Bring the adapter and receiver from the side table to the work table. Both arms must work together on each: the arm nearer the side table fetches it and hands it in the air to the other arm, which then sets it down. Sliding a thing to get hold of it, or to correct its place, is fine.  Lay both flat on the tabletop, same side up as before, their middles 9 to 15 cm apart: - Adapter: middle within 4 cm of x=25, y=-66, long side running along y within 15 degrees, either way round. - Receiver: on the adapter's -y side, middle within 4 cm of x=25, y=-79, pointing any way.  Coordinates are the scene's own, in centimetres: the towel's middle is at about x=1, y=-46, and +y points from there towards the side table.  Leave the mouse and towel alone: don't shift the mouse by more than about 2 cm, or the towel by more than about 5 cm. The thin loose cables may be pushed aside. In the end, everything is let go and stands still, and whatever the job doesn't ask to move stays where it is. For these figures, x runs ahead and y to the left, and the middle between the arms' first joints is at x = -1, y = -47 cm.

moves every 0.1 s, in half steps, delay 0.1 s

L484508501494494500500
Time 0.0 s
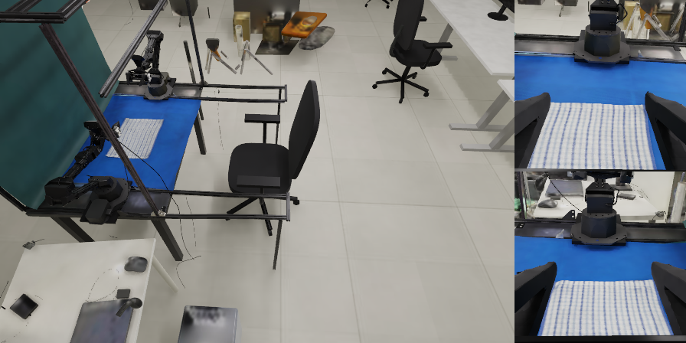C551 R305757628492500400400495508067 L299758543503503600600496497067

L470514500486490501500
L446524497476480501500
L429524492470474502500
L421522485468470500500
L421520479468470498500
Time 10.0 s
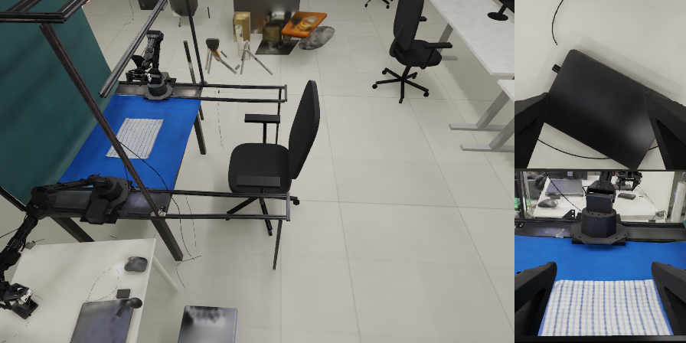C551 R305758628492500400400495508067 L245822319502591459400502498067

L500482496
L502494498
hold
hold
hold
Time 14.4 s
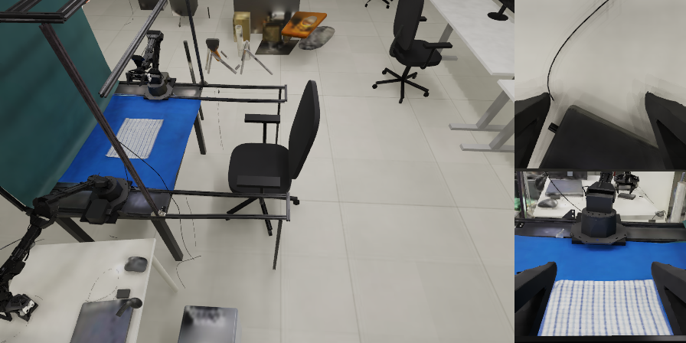C551 R305758628492500400400495508067 L246832310500589455400500501067

L505544514508498498500
L505540512508498498500
L505540514508498498500
L503538514508498498500
L503530510
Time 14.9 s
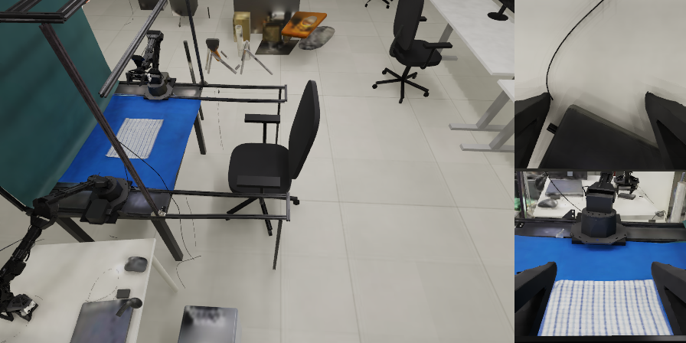C551 R305758628492500400400495508067 L246833310500589455400500500067

L500500500500500500500
L500500500
L500500502
hold
L501496510502500500500
L499492520504498500500
L496490528506498500500
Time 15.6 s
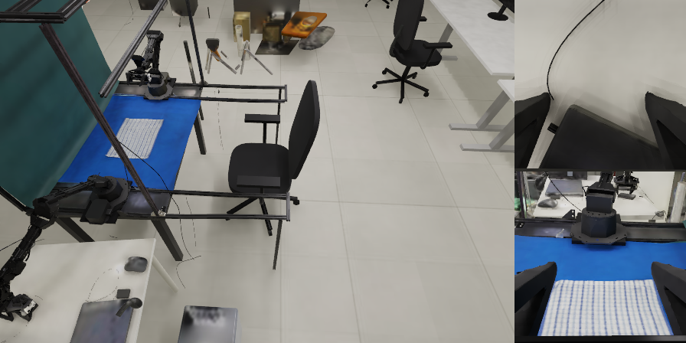C551 R305758628492500400400495508067 L246833311501590456400501500067

L492488535508500500500
L479488545508502500500
L467490554508502500500
L458490561510504499500
L454488563508506500500
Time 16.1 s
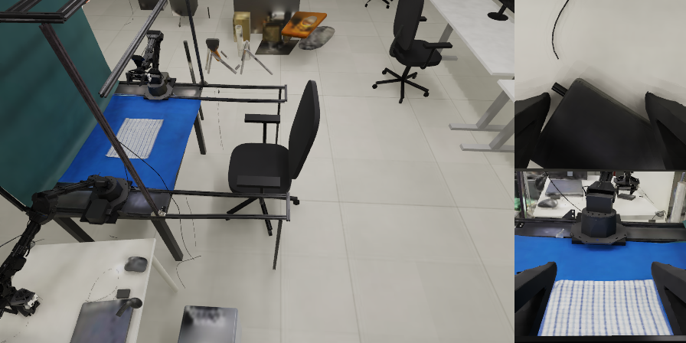C551 R305758628492500400400495508067 L246833319503592462400502498067

L452490565508506502500
L450488565508506502500
L454488565508506502500
L454488565508506502500
L454488565510506499500
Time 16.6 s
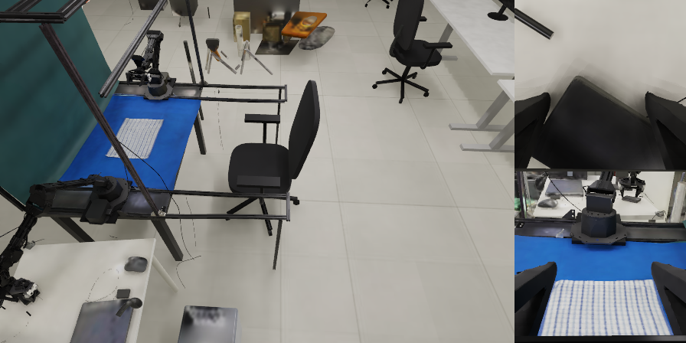C551 R305758628492500400400495508067 L240834331502595468400502500067

L454488565510506501500
L454486565508506502500
L456486565508504502500
L454486563506504502500
L452486561506504502500
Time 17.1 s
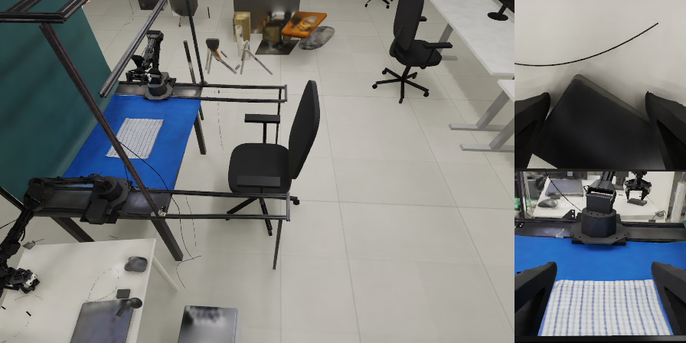C551 R305758628492500400400495508067 L234834344502597475400502501067

L451486553504506502500
L451484545504506502500
L450486539
L452486535
L452482533498506500500
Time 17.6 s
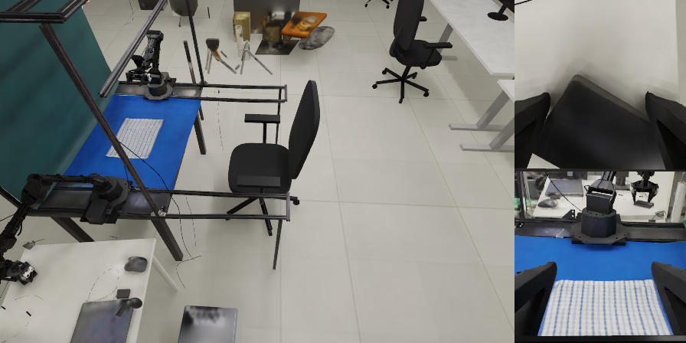C551 R305758628492500400400495508067 L227834352501598478400502503067

L448484533498508500500
L450486531498508500500
L450486531498506502500
L461484522
L473484514
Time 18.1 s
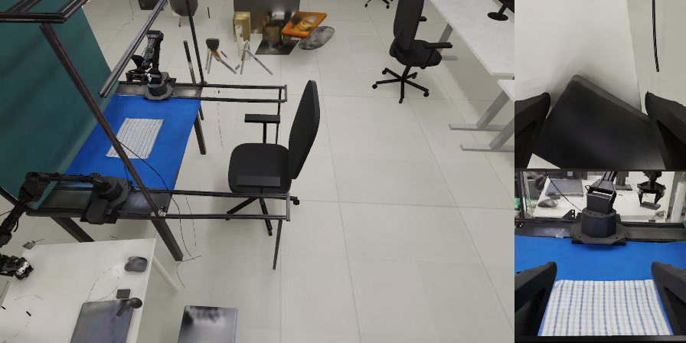C551 R305758628492500400400495508067 L218834358501598478400503506067

L484462505
L490438499
L482422499491508490500
L478418497483514481500
L470438504478522473500
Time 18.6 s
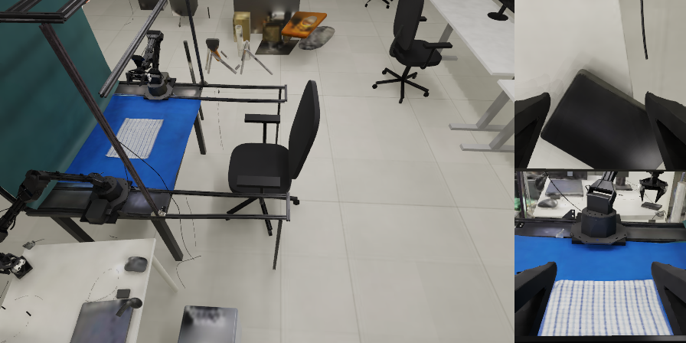C551 R305758628492500400400495508067 L218828358505597478400507507067

L466454508476524469500
L468466508476522467500
L470474508476522467500
L474484508476522465500
L477490509478522463500
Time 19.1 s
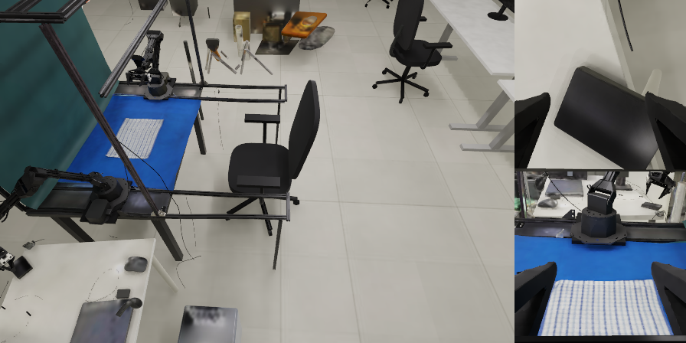C551 R305758628492500400400495508067 L214820359523589460407532519067

L475488510478522463500
L475490510476520465500
L474488508476522465500
L475490510476522463500
L477490511478520463500
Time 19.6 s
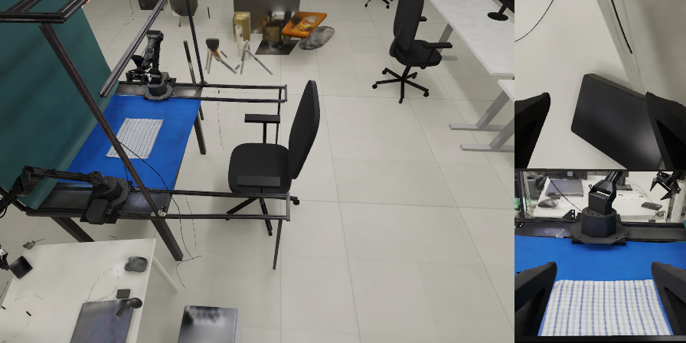C551 R305758628492500400400495508067 L210819360538571441425561526067

L477492511478520463500
L471492512476520465500
L471496514476522463500
L469502516476522463500
L469506518476522465500
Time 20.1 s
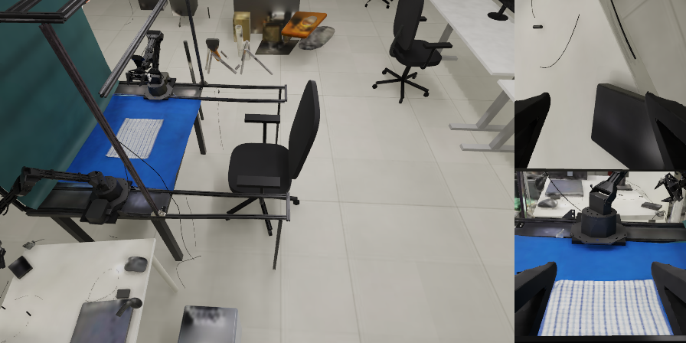C551 R305758628492500400400495508067 L207818362543552426446580525067

L467514522476522463500
L469516522476520463500
L471520524476520461500
L469520524476520463500
L475528520478520465500
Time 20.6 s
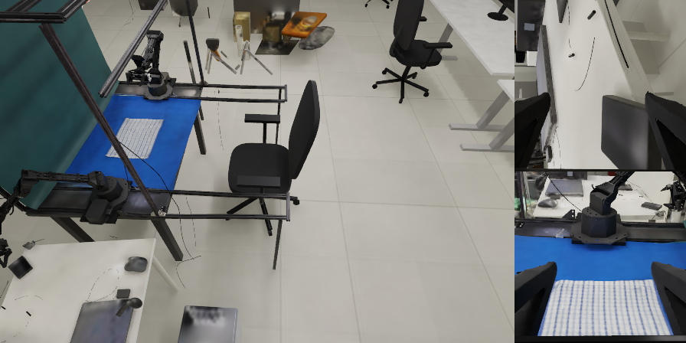C551 R305758628492500400400495508067 L201822365541525412476596516067

L481534515482518469500
L489534513484514475500
L493520510489508483500
L493518510491506489500
L494516508491506490500
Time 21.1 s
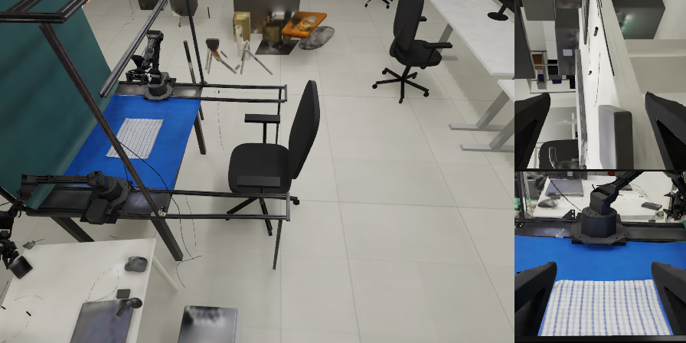C551 R305758628492500400400495508067 L199828366536512407492599510067

L492514508492506492500
L493514510492506492500
L494516508494506492500
L493512510492506492500
L495512510494504494500
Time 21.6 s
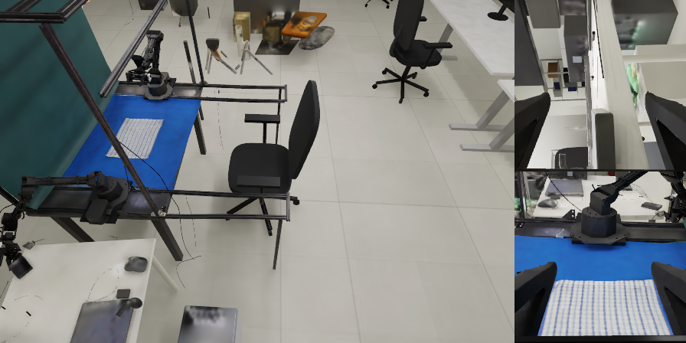C551 R305758628492500400400495508067 L199832366533506406499600506067

L494506508494502496500
L492500508
L492496508
L490494509
L490494509
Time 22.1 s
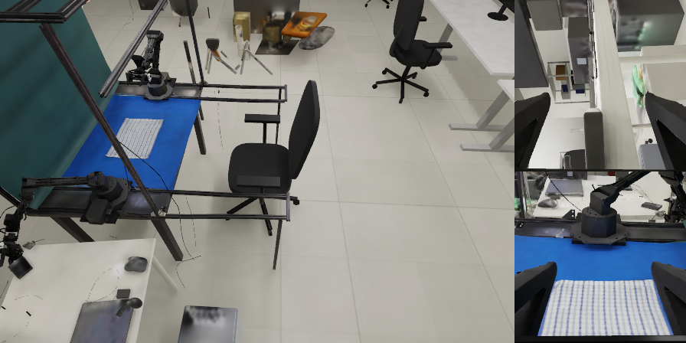C551 R305758628492500400400495508067 L199833366532504405501600505067

L490494509
L492498506
L494498504
L498498502
hold
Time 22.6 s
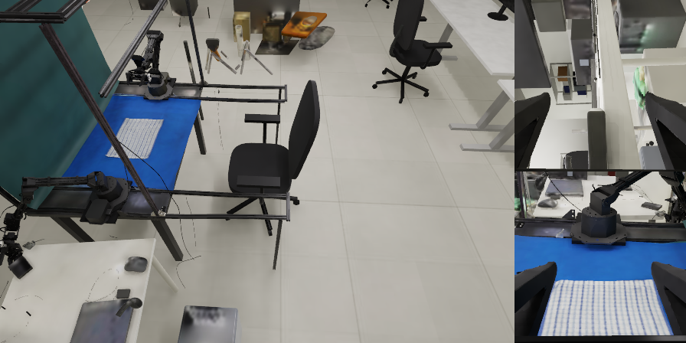C551 R305758628492500400400495508067 L198833367532503405501600503067

hold
hold
hold
L514500497500496500475
L530500494502490500475
L540498492502486500485
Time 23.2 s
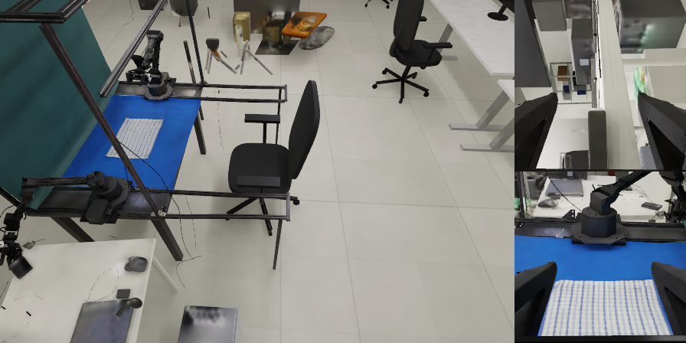C551 R305758628492500400400495508067 L198833367532503405500600503050

L543496489502484500500
L541494487500486500500
L533492488500488500500
L527490490500490502500
L526490492500490502500
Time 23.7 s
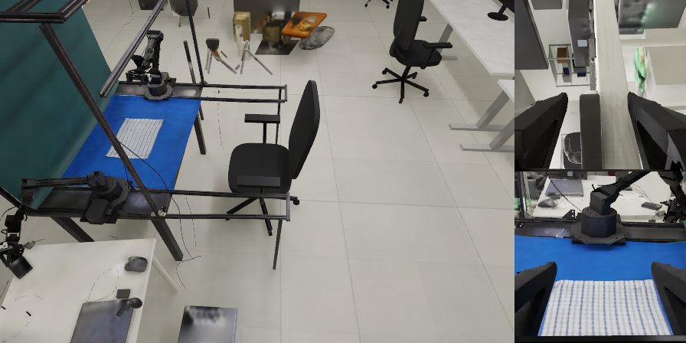C551 R305758628492500400400495508067 L204834367539503408501600504041

L526488492500490502500
L525486490500490502500
L527486488500490502500
L521486491498492502500
L516484493
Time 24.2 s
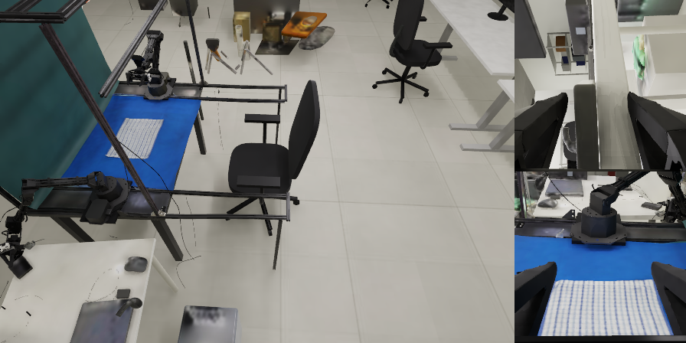C551 R305758628492500400400495508067 L208834366544503410501600504041

L510484493
L508486494
L508486494
L508486494
L506488494
L504490496
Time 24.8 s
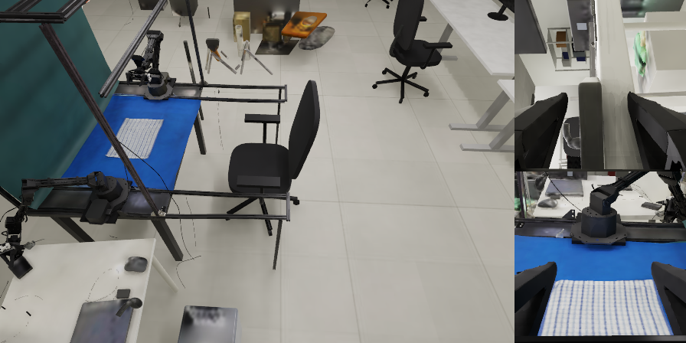C551 R305758628492500400400495508067 L209833366545503411500600503041

L502494498
hold
hold
hold
L502500500502500500460
L502500498500500500460
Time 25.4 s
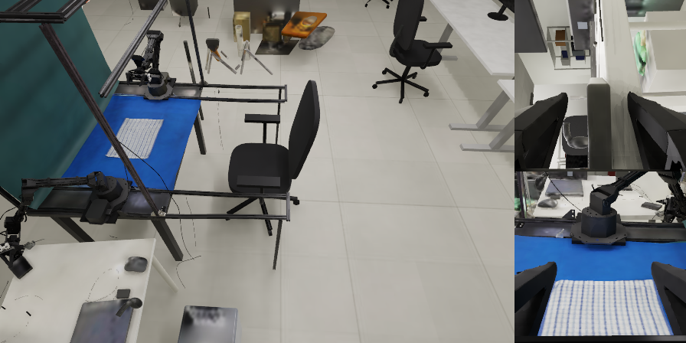C551 R305758628492500400400495508067 L209832366545503411500600503034

L502502498500500500473
L500502500500500500487
L502502500500500500487
L500500500500500500487
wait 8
L500476500
L500450502
L498424502
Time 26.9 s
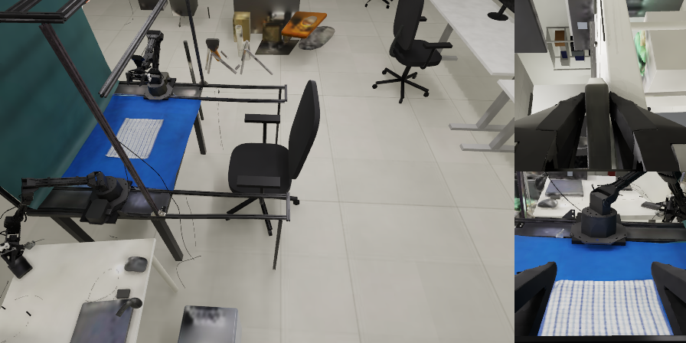C551 R305758628492500400400495508067 L209831366545503411499600504014

L500410502
L496406506
L494426504
L509434511
L521432521498504498490
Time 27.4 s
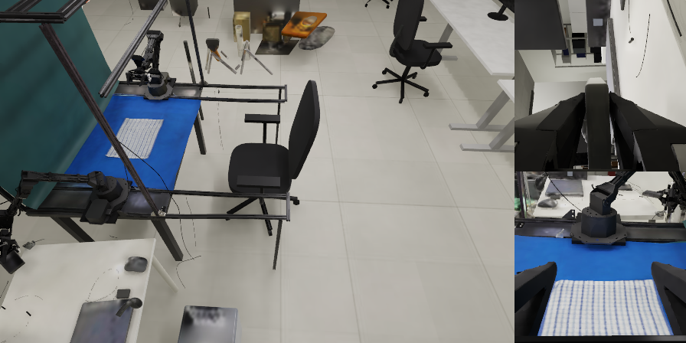C551 R305758628492500400400495508067 L211815366546504412500600504014

L530422526498506498490
L517442521496504500490
L528456526496506500490
L540464534496506500490
L552460539496508498490
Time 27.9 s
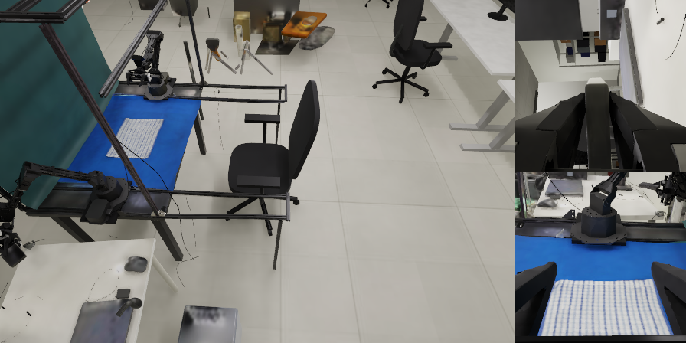C551 R305758628492500400400495508067 L220804371546503411501600503014

L534468530496508498490
L538472532498508498490
L544476537498508498490
L555472541498508500490
L536480532498508498490
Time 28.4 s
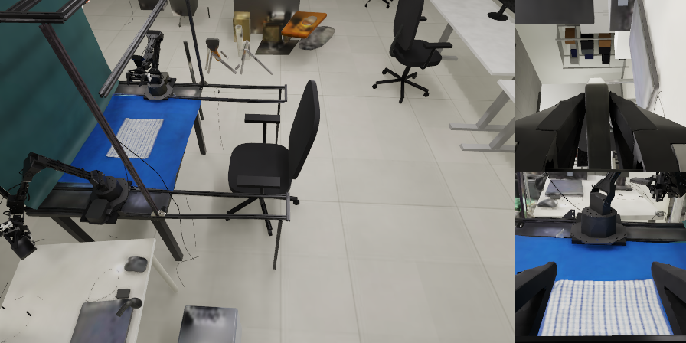C551 R305758628492500400400495508067 L234797377544501410501600501014

L538484532500508498490
L546486537500508498490
L557484543500508498490
L538490534500508496490
L534494536500510496490
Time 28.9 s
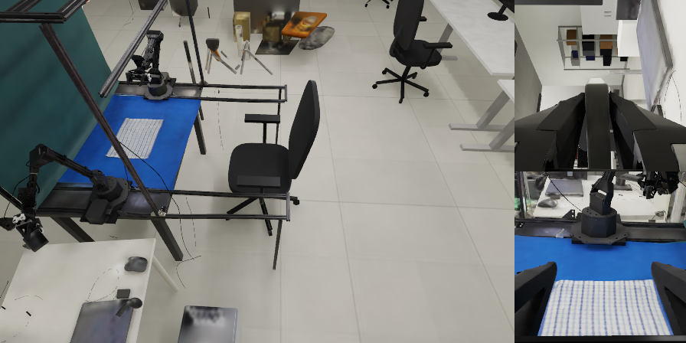C551 R305758628492500400400495508067 L246792383543501410500600501014

L541494544500512496490
L549492549500514498490
L534496538500512496490
L521498549502520496490
L516498565502528496490
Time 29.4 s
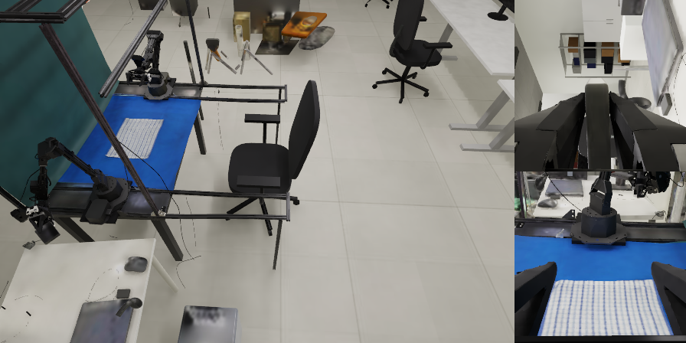C551 R305758628492500400400495508067 L256789391538500408500600500014

L512500567502530496490
L482502567500536494490
L456504567500542494490
L455504551500536494490
L447504549502534494490
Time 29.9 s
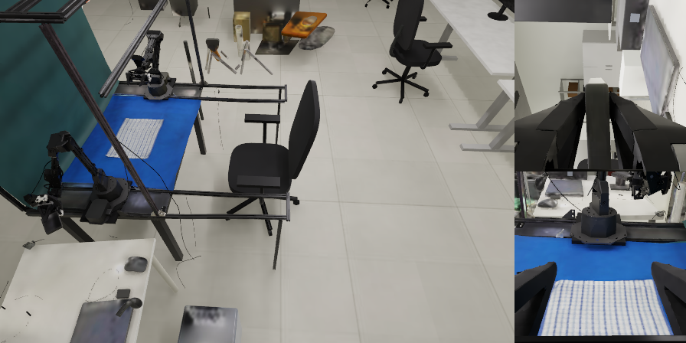C551 R305758628492500400400495508067 L254786405514499401498600499014

L441506550502532494490
L435506554502534492490
L435508560499536490490
L438508564499536490490
L444508561500534492490
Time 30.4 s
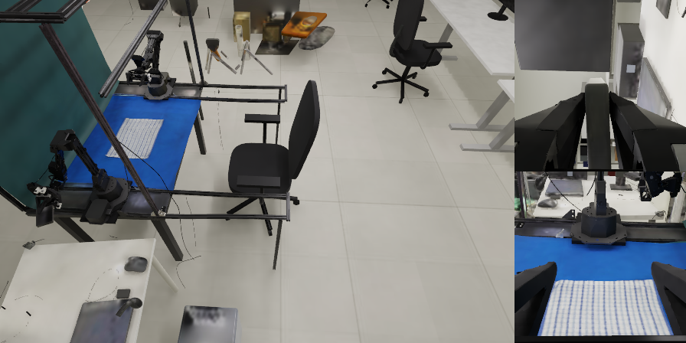C551 R305758628492500400400495508067 L245785414494500400498600500014

L446506565500536492490
L446506571498536492490
L450506569497534490490
L454506573498536492490
L457506577498538492490
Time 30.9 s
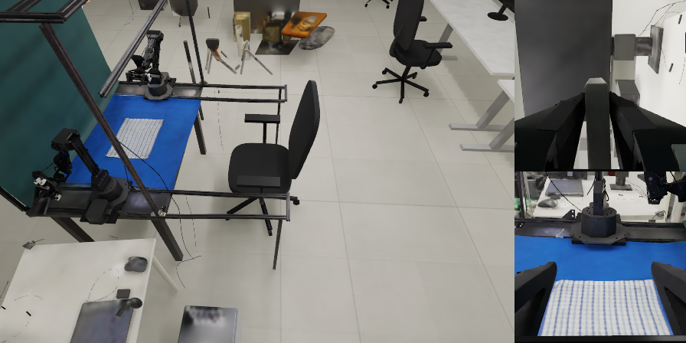C551 R305758628492500400400495508067 L234784428469500405497600501014

L460508575498534492490
L463506578496536492490
L467506582496538492490
L471508578496534492490
R494500496496500504500 L473508582496536492490
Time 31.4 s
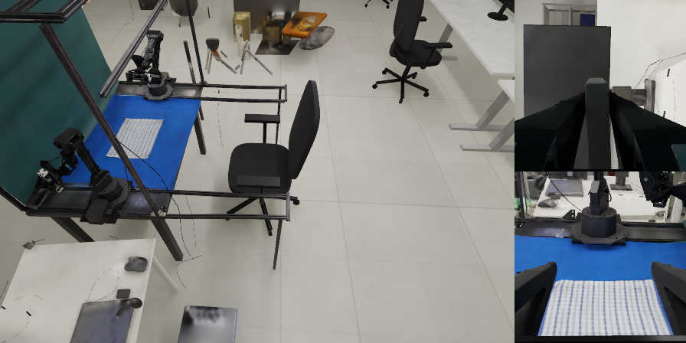C551 R305758628492500400400495508067 L227783442448500414497600501014

R488498493494502508500 L479508585493536490490
R486502493495502510500 L481506581494534492490
R492508492495498512500 L487508585494536492490
R495514490495494512500 L489506587494538494490
R495518490497494512500 L491508583494534494490
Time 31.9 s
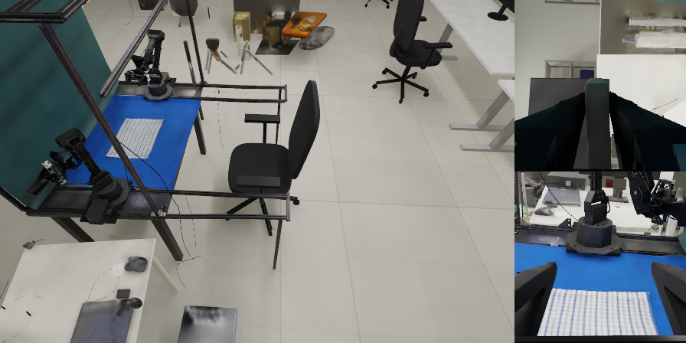C551 R304757626493495400401489508067 L224782457430500429498600502014

R497522488497488516500 L497508584494536494490
R499526484495484520500 L501508590492538492490
R497526486495486518500 L503508582492534494490
R497526484493486520500 L507508584494534494490
R497526482491484523500 L509508588494536494490
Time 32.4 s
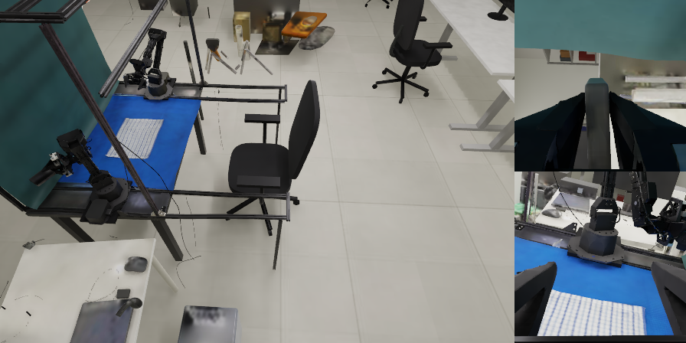C551 R304761622505490401403474498067 L224781475414500449498600502014

R493524484491486521500 L511508583492534494490
R491522483491486521500 L513510585492534496490
R491522481489484523500 L515510589492536496490
R487514481487486521500 L517510587492536496490
R487514481487486521500 L521508591492536498490
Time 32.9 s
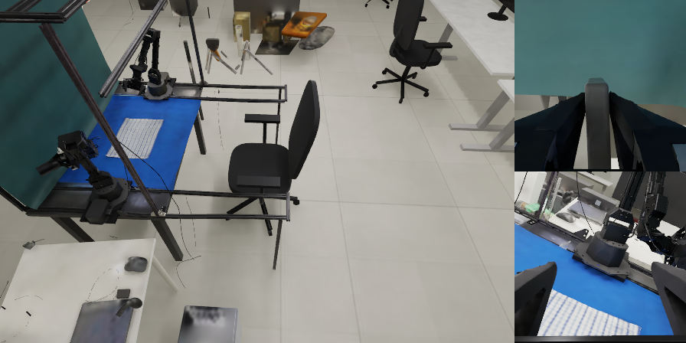C551 R302767618519485403410457489067 L227781491404500471499600503014

R487514481485486523500 L524508593492536498490
R487514481485486523500 L524508597492536498490
R487514481487486521500 L528508598492536498490
R489514481487486521500 L530510602492536500490
R489514481487486523500 L534510602492534500490
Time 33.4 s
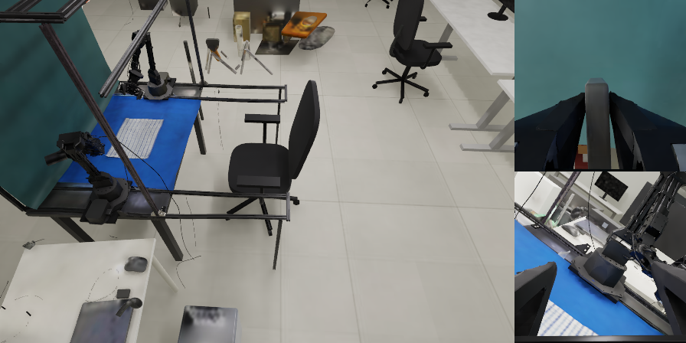C551 R300770614531481407420442485067 L231781505400500492500600503014

R491508489491492515500 L525512577494524500490
R489508489491492515500 L529512574494524500490
R491510487489490519500 L533512582494528500490
R487512483487488523500 L542512598494534500490
R489506489491492517500 L535512578494526500490
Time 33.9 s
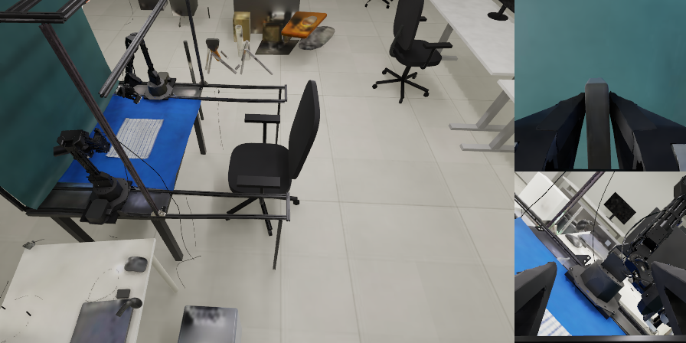C551 R299774610543480412432428483067 L238781522401499512500600502014

R489508489491492515500 L537514576494524500490
R491510487489490519500 L541516580494526500490
R489512485487488521500 L550516591496530500490
R491506489491490517500 L540514574496524500490
R489506489491490517500 L546516573494524500490
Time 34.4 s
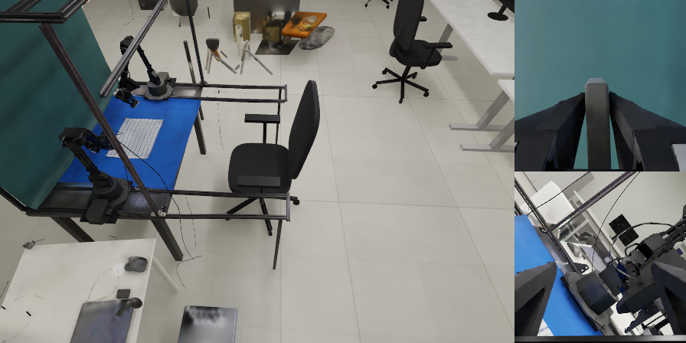C551 R297777606553480418444419484067 L245781535404499528500600502014

R489508487489490519500 L551516577494526500490
R489512485489488523500 L563518586494530502490
R491506489491492517500 L550516567496524502490
R491504489491492517500 L554516565496524502490
R491506487489490519500 L560518569496524500490
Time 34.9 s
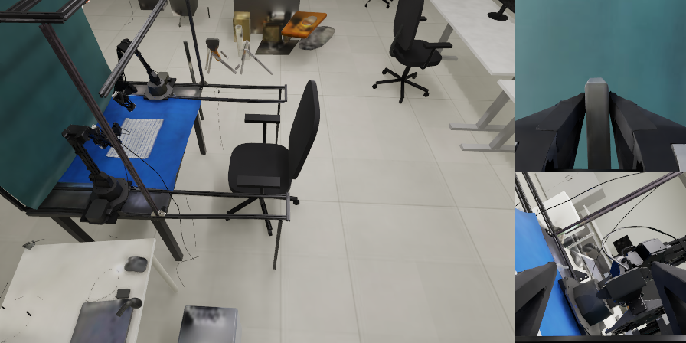C551 R296781603562483423457411485067 L253782547409499542500600502014

R487510485487488523500 L573520576494528500490
R489504489491492517500 L560518561496524500490
R489504489491492517500 L562520558494524502490
R489506487489490521500 L568522560496524502490
R489510485487488523500 L580522567496528502490
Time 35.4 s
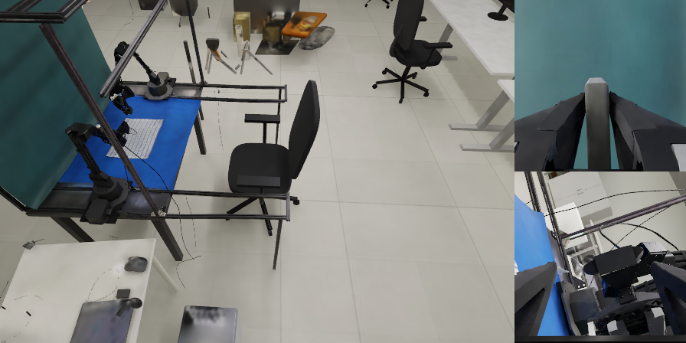C551 R294784600570487429470405488067 L263783557416499554501600502014

R491504489491490517500 L567520554496524502490
R491504487491490517500 L567520550496524502490
R491504485489490521500 L573522552496524502490
R489506483487488523500 L588524557496528500490
R491502489491492517500 L573522546496522500490
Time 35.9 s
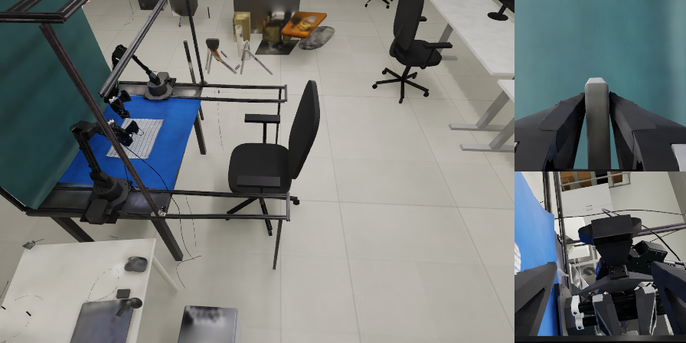C551 R292788597577493437485401493067 L275785566426499567500600502014

R493500488493492514500 L575520540496522502490
R495500488491492515500 L579524541496524502490
R495500486491492517500 L593526545496528502490
R499496490493494512500 L576522535496522502490
R502490494494496508500 L578522531496522502490
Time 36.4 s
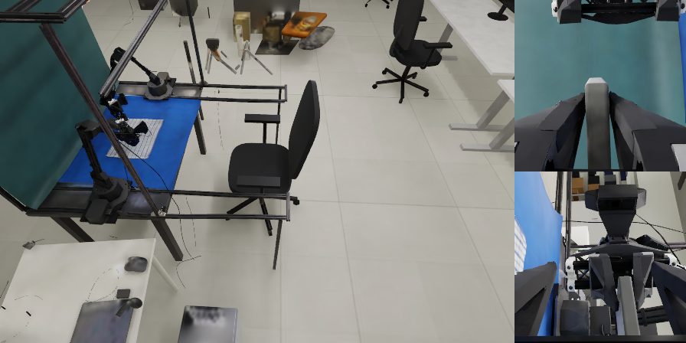C551 R290791594581498442496400498067 L289787574437500577501600501014

R502488496 L582524531496522502490
R504486498 L586524531496524502490
R504486498 L578522527498522502490
R504484498 L555520519498514502490
R502486498 L547520515498512502490
